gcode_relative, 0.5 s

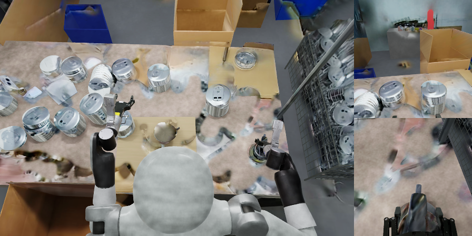R 368 -478 105, 56 -20 -80, -33 -94 0, 63. L 563 223 312, 94 -16 -29, -17 -98 -1, 69. Camera -34 -21 1328, 42 0 -91, -5 -100 -2

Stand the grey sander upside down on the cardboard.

T1 G91 G1 X10.8 Y-3.9 Z-25.5 A1.0 B3.3 C0.2 S21.2
